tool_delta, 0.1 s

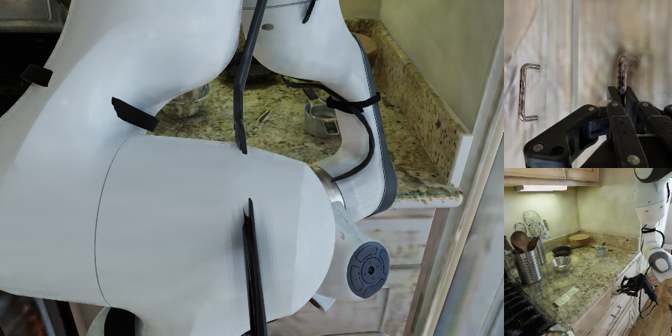R -9 636 656, -44 58 69, -3 -77 63, 10. Camera 522, 0 57 82, 100 0 0

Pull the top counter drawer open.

R508484488518497506490
